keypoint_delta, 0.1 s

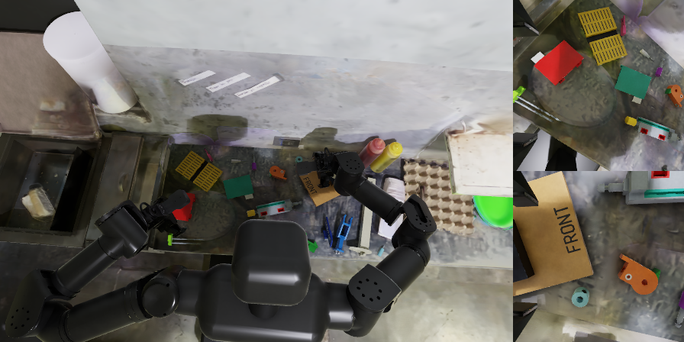R 273 1201 434, -11 98 14, -17 -16 97, 107. L -265 1065 220, 26 93 26, 55 8 -83, 107. Camera 1284, 1 94 34, 100 -1 0

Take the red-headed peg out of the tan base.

R509489512548498502522506498 L500500500
